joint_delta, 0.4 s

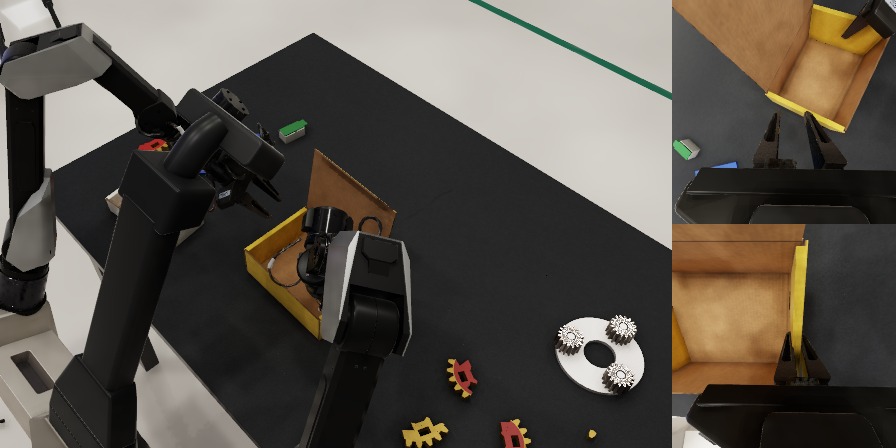R joints 45 104 -69 16 -31 37, 327 -87 39, 36 6 -93, 0 -100 -6, 9. L joints -32 82 -51 -6 -7 40, 344 116 122, 40 -57 -72, -89 -43 -15, 30. Camera -106 -516 964, 45 47 -76, 72 -69 0

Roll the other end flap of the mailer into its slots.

R492504504505493500491 L574491471512346671499
